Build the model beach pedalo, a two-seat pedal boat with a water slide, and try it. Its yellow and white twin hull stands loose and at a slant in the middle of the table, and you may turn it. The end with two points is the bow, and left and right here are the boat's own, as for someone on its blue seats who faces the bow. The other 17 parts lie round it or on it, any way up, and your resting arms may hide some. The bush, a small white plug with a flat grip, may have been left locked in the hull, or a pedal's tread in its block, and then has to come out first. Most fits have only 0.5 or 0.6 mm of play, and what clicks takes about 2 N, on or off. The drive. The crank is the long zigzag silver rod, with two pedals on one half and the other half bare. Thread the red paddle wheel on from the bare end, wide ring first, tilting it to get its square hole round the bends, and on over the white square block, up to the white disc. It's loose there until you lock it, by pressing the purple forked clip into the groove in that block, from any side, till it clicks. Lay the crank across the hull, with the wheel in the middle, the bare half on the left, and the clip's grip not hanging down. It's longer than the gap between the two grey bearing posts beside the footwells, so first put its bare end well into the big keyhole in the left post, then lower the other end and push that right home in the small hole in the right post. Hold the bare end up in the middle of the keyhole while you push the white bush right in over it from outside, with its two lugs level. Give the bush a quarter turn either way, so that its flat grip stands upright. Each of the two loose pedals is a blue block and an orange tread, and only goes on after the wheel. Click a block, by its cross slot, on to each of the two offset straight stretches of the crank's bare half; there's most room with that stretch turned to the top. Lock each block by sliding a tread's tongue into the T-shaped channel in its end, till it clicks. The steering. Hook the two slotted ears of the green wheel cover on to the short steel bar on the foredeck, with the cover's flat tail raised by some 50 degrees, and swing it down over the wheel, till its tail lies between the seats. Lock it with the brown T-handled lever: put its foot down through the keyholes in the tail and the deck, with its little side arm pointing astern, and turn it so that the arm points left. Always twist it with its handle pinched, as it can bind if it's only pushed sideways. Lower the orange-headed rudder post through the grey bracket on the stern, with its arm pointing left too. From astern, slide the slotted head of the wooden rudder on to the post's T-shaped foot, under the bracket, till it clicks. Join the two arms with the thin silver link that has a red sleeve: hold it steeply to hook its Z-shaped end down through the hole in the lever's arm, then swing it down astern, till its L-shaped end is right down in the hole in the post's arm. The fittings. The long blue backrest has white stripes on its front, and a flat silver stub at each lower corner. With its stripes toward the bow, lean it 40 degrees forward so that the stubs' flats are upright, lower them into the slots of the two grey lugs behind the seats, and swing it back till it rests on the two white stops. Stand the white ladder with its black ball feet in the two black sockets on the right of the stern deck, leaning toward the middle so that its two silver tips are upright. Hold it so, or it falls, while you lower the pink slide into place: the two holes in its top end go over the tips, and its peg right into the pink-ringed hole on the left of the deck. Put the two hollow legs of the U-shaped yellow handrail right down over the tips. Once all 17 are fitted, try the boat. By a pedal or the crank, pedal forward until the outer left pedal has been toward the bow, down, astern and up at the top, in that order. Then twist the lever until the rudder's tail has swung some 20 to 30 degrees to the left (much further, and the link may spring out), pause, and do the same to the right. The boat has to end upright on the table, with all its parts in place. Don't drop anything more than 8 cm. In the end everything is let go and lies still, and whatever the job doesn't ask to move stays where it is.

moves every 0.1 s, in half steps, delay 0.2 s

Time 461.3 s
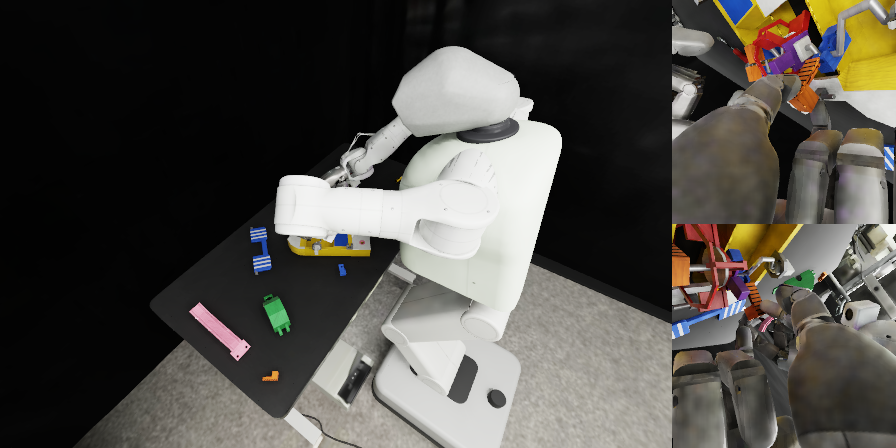C548 R493703448484579441598504479040e585622493 L479709433524583550404529497018e486607350

R501508519517494511500e492484501
R502506516514496510500e491484499
R499504515516496509500
R501506515516496509500
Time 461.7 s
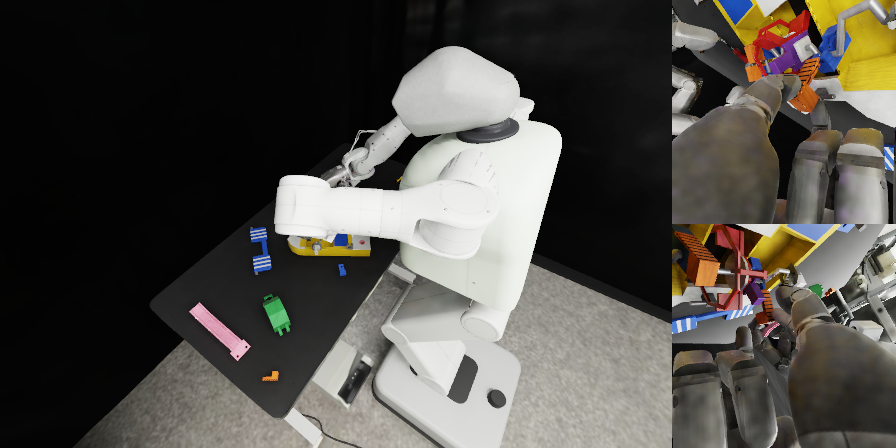C548 R494705452479584450598514483040e585621493 L479709433524583550404529497018e486607350

R500504511512496508500
R500504511511496507500
R500504511511496507500
R502504510509496507500
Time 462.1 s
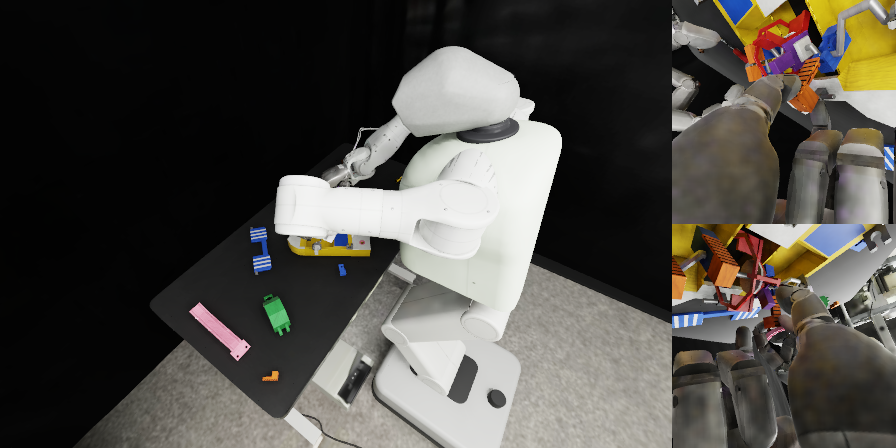C548 R494706455476588458597521488040e584619494 L479709433524583550404529497018e486607350

R501504508509498507500
R501504508508498505500
R500502506508498503500
R500502506506498504500
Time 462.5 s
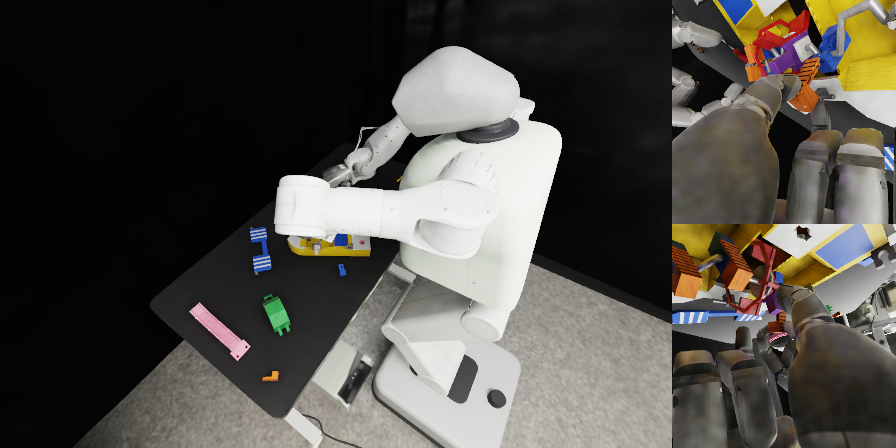C548 R494707456473589464596526492040e584619494 L479709433524583550404529497018e486607350

R500502504506498504500
R500502506505498502500
R500502506506498504500
R500502506506498504500
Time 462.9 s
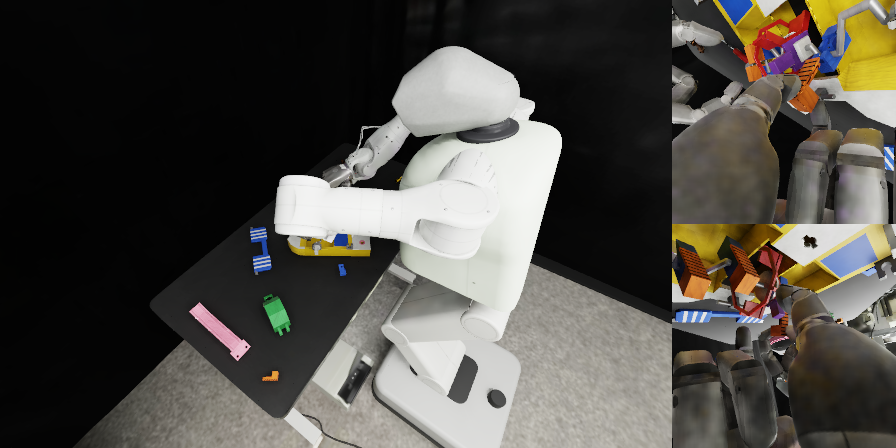C548 R494707458471590467596529494040e584618494 L479709433524583550404529497018e486607350

R500502506506498504500
R500502506506498504500
R500504506508498503500
R500502506508498503500
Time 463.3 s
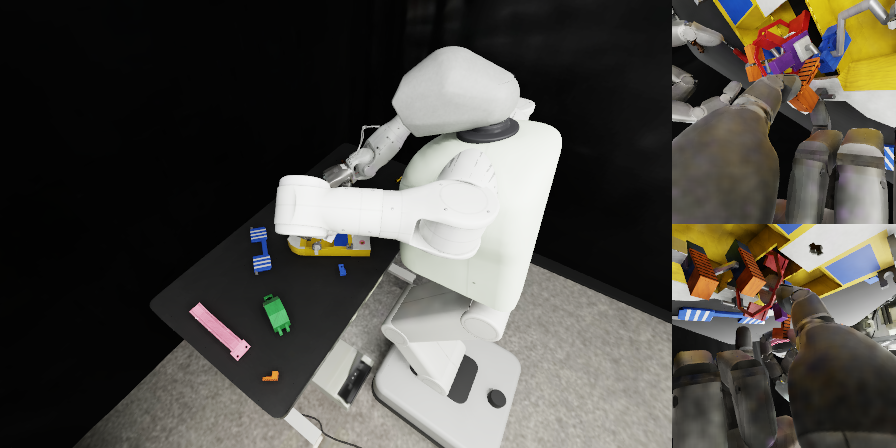C548 R494708459469590470595532497040e584618494 L479709433524583550404529497018e486607350

R500502504506498504500
hold
hold
hold
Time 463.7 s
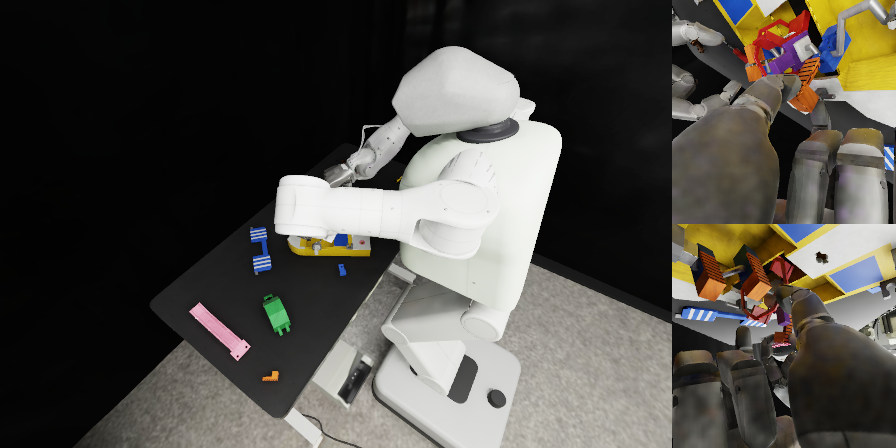C548 R494708460467591474594534499040e584618494 L479709433524583550404529497018e486607350

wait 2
R497508499501500502488
R495514498501500502488
R495516493500500500495
R495514493
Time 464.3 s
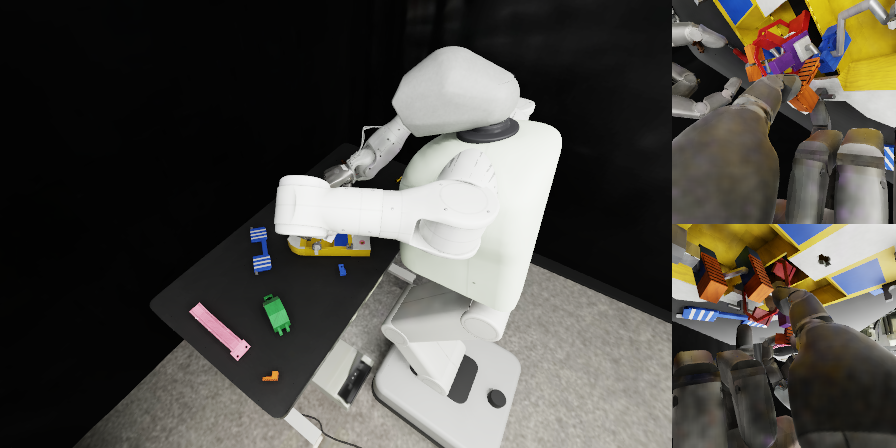C548 R494710460466591474594535499029e583619493 L479709433524583550404529497018e486607350

R496512495
R497510497
R496508495
R496508495
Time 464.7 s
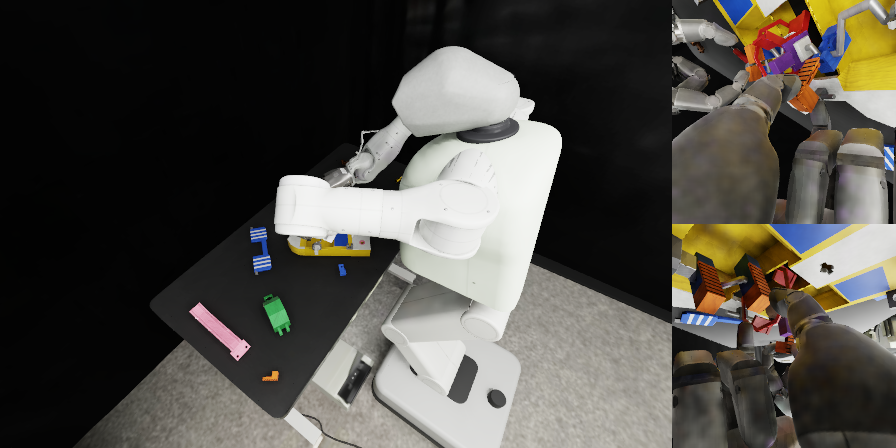C548 R493713459466591474594535500029e581621492 L479709433524583550404529497018e486607350

R497508497
R497506497
R497506497
R497506497
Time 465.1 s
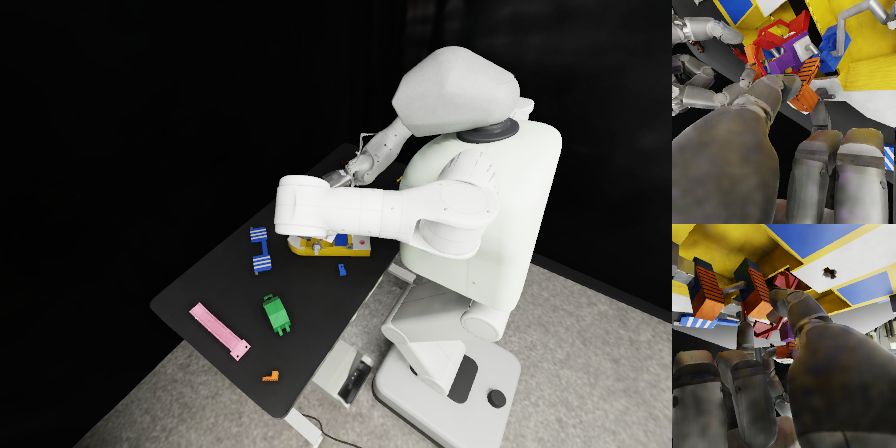C548 R492714459466591474594535500029e581622491 L479709433524583550404529497018e486607350

R497504497
R497504497
R497506497
R497506497
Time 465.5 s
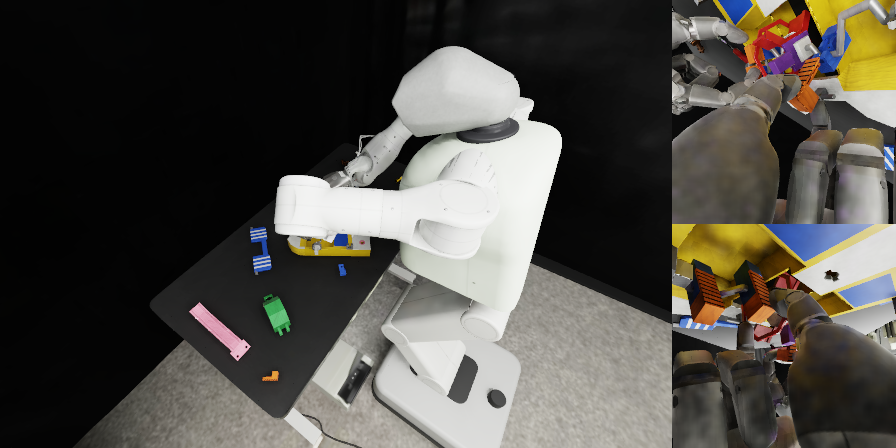C548 R492715458466591474594535500029e580623490 L479709433524583550404529497018e486607350

R497506499
R499506498
R499504496
R497504497
